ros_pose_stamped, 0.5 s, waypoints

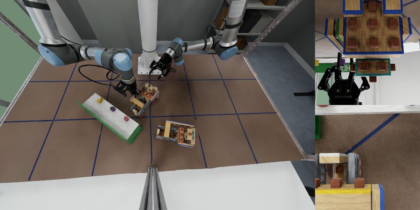R 475 -122 176, 0 1 -100, -60 -80 0, 31. L 395 30 285, 76 -59 -26, 61 79 0, 72. Camera 857 1 809, -41 7 -91, 6 100 5
right_pose: {position: {x: 0.4753, y: -0.1225, z: 0.1762}, orientation: {x: -0.948, y: 0.319, z: 0.002, w: 0.002}}
right_gripper: {position: 0.0312}
left_pose: {position: {x: 0.3953, y: 0.0296, z: 0.2850}, orientation: {x: 0.259, y: 0.750, z: -0.196, w: 0.576}}
left_gripper: {position: 0.0722}

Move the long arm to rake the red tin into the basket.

right_pose: {position: {x: 0.4756, y: -0.1236, z: 0.1648}, orientation: {x: -0.948, y: 0.319, z: 0.002, w: 0.003}}
right_gripper: {position: 0.0313}
left_gripper: {position: 0.0729}
